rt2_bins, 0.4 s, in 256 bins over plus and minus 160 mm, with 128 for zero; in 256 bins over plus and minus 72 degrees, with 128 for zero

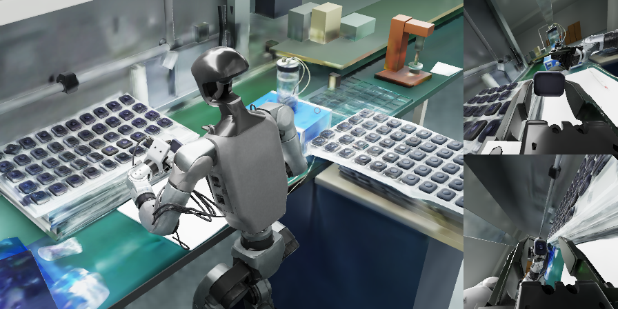R 252 -102 171, 65 72 24, 38 -3 -93, 47. L 246 10 171, 19 -98 7, -91 -20 -37, 49. Camera -911 885 1084, 61 -58 -54, -69 -72 0

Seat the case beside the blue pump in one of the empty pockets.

0 96 46 130 100 133 82 111 125 143 96 176 145 131 144
